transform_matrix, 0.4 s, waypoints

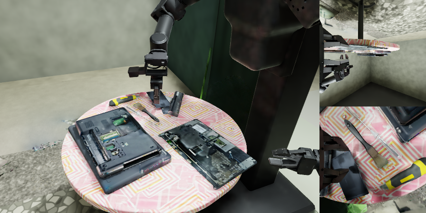R 286 -229 57, -5 -10 -99, -38 -92 11, 46. L 22 273 35, 86 -52 0, 1 0 100, 31. Camera 618 703 636, -29 -79 -54, -94 35 0
right matrix: 0.922 -0.383 -0.047 0.286 -0.386 -0.917 -0.103 -0.229 -0.004 0.113 -0.994 0.057; gripper: 0.046
left matrix: 0.516 0.006 0.857 0.022 0.857 0.001 -0.516 0.273 -0.004 1.000 -0.005 0.035; gripper: 0.031

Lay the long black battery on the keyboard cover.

right matrix: 0.984 0.173 0.035 0.238 0.176 -0.967 -0.184 -0.219 0.002 0.187 -0.982 0.069; gripper: 0.048
left matrix: 0.515 0.006 0.857 0.022 0.857 0.001 -0.515 0.273 -0.004 1.000 -0.005 0.035; gripper: 0.030
